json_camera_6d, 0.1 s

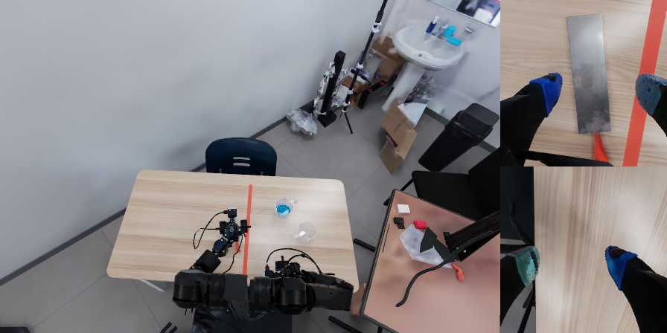R 130 515 1240, -23 47 85, -8 -88 47, 56. L -80 287 1345, -2 -1 100, 100 -6 2, 63. Camera 1354, 1 -54 -84
{"right": {"position": [0.130, 0.515, 1.240], "rotation": [-0.971, -0.041, -0.234, -0.076, -0.880, 0.469], "gripper": 0.056}, "left": {"position": [-0.080, 0.287, 1.345], "rotation": [-0.064, -0.998, -0.013, 0.998, -0.064, 0.021], "gripper": 0.063}}

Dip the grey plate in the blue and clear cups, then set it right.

{"right": {"position": [0.126, 0.510, 1.241], "rotation": [-0.972, -0.068, -0.225, -0.045, -0.885, 0.464], "gripper": 0.068}, "left": {"position": [-0.089, 0.284, 1.326], "rotation": [0.004, -0.995, -0.104, 0.997, 0.012, -0.076], "gripper": 0.090}}
